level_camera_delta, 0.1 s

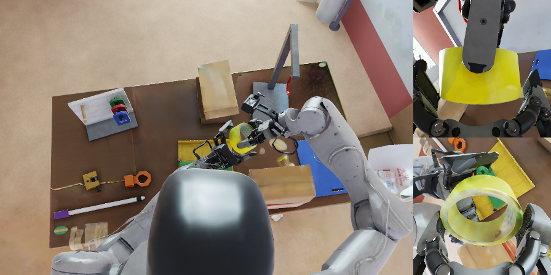R 134 980 373, -72 69 -2, 45 50 74, 102. L 138 985 379, 77 -23 60, 63 41 -66, 119. Camera 1224, 1 93 35, 100 -1 0

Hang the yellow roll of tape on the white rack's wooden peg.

R500500500500500500459 L496504501505503496502
